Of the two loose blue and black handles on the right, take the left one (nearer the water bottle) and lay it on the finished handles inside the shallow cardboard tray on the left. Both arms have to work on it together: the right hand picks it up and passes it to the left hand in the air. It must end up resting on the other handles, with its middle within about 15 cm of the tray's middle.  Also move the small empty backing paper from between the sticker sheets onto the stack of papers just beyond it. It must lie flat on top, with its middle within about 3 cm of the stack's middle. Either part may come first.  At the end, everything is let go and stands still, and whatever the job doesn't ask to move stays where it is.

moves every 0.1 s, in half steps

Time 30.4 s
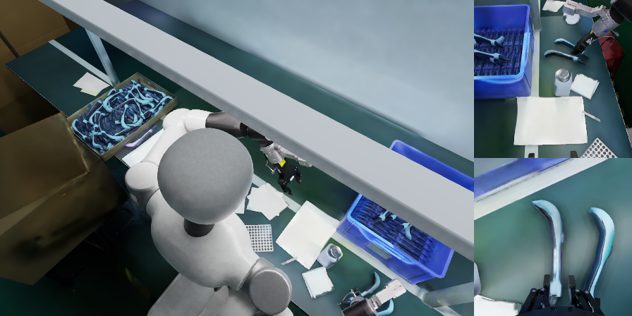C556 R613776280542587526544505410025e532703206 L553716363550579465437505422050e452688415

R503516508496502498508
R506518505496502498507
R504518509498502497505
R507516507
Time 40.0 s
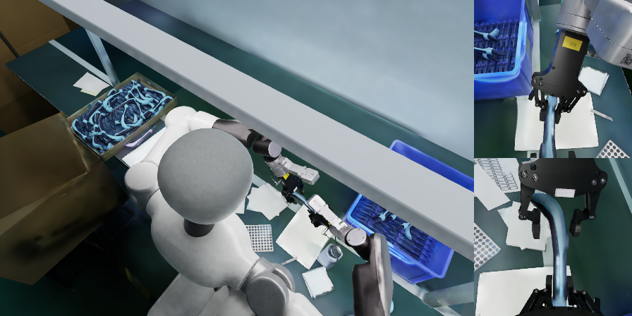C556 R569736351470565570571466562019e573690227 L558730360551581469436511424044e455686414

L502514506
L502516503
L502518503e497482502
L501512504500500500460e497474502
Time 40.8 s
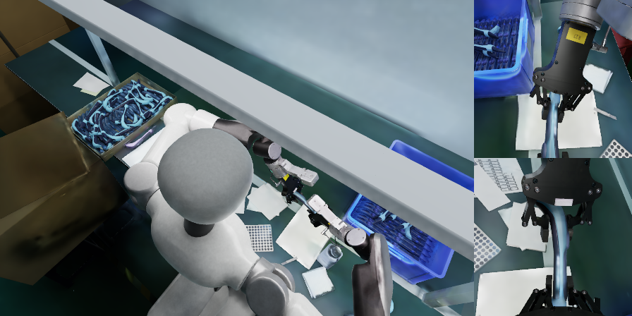C556 R568736351470565570571466562019e573690227 L559734361551581470436512424026e455683414

L497500500500500500475
L500500500
L500500500
hold
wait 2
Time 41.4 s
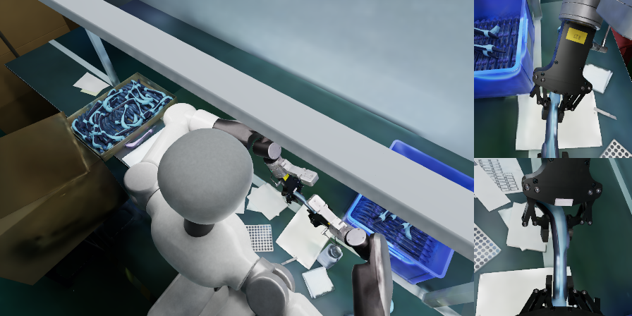C556 R568736351470565570570466562019e573690227 L559734361551581470436513424026e455683414

R502500499500500500533
R502500499500500500533
R500498500500500500527
R497498500500500500508
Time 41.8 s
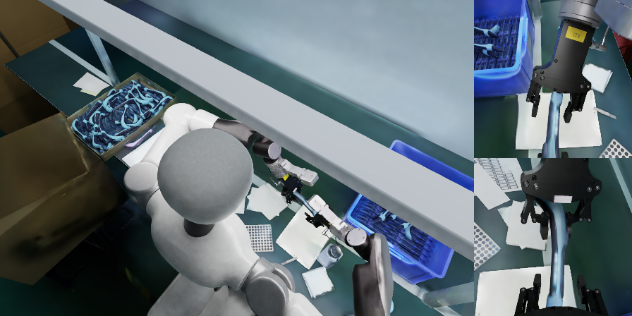C556 R569736351471565570571465562050e573690226 L559734361551581470436512424025e455683414

R500488493
R501480484
R504476482
R504476482
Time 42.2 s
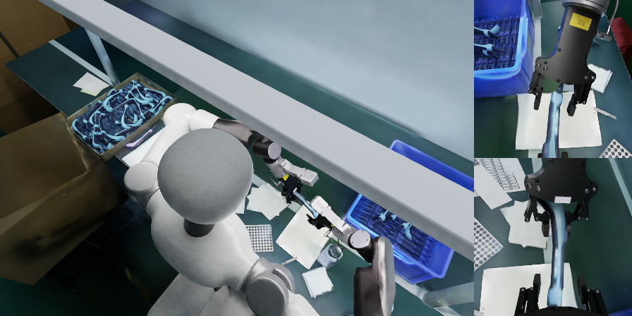C556 R570733348471565570570466562050e571692224 L559734361551581470436512424025e455683414

R504476482
R504476482
R503484490
R503484490
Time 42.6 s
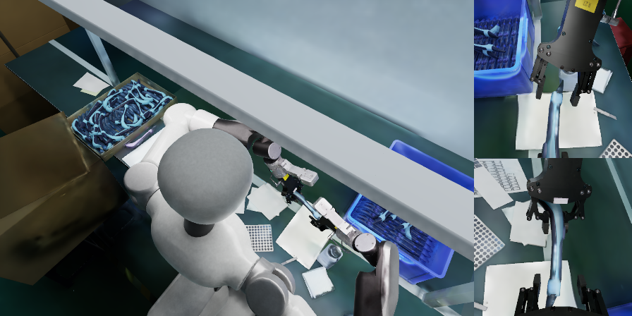C556 R571729345471565570570466562050e568695223 L559734361551581470436512424025e455683414

R501482484
R504478482
R502484489
R500492497
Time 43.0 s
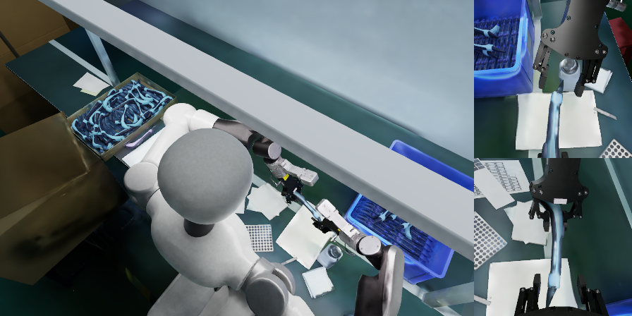C556 R572726342471565570571465562050e567697222 L559734361551581470436512424025e454683414

hold
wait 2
L500502510498498501490e496500501
L502508540496488501490e482500506
L501516585493476500490e459500512
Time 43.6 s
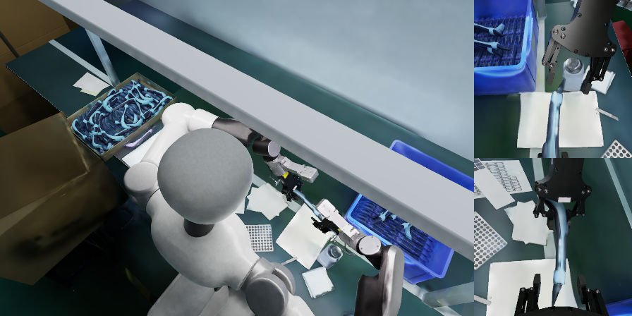C556 R571726342471565570570465562050e566697222 L559734366553580471440510421025e451683415

L498524632490464497490e438502517
L487532676488450496490e420502518
L466540715485438496490e404502514
L439542749485428493490e391502509
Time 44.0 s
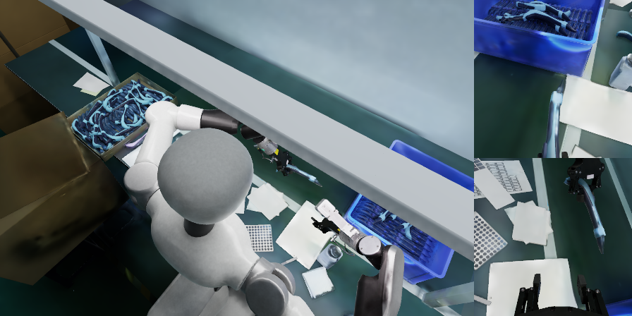C556 R571726342471565570570465562050e566697222 L556740402565575485474503404025e436683418

L398546781487418492490e380502500
L350550800490410493490e371502488
L394534683495444496490e421502490
L360534683497440495490e421500482
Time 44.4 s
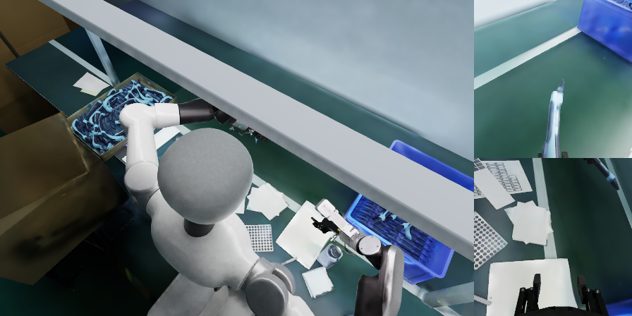C556 R571726342471565570570465562050e566697222 L533747451570570515524496403025e414683416

L282538736496414491490e394498468
L311536686499434498490e417498473
L288532651500436497490e422498467
L201530676503412493490e404496448
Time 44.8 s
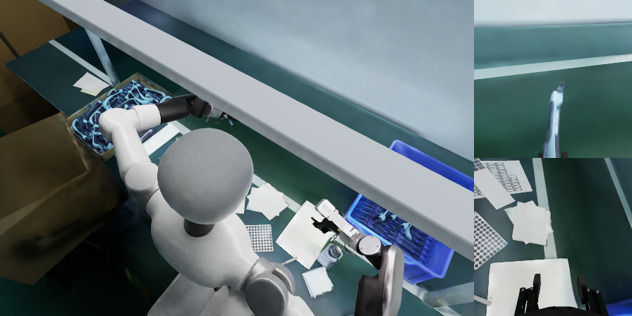C556 R571726342471565570570465562050e566697222 L491753490556567549570492429025e398683410

L253530632501434502490e428496461
L246526588501436502490e436496455
L168520582506416498490e423496440
L231520554503438505490e441496451
